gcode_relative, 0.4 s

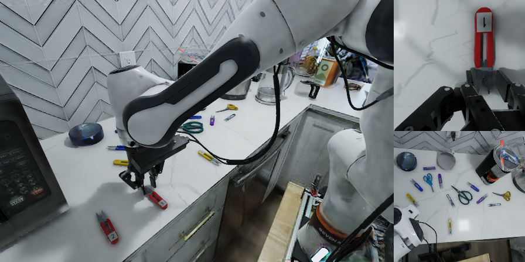R 482 267 22, -11 0 -99, 14 99 -1, 34. Camera 152 512 478, 48 -70 -53, -81 -59 5

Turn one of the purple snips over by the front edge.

G91 G1 X12.2 Y-10.9 Z34.6 A-0.4 B-3.4 C1.0 S35.2
